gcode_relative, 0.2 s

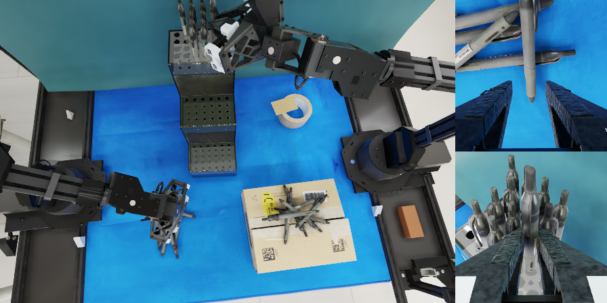R 211 1 413, 71 62 -34, 66 -75 0, 8. L -94 154 60, -1 -2 -100, 91 -41 0, 26. Camera -146 18 779, 29 -3 -96, -11 -99 0

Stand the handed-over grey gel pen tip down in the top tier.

T1 G91 G1 X0.0 Y0.7 Z-1.9 A0.0 B0.0 C0.0 S0.0
T2 G91 G1 X-0.5 Y-3.1 Z-0.8 A-0.3 B0.1 C0.0 S27.1
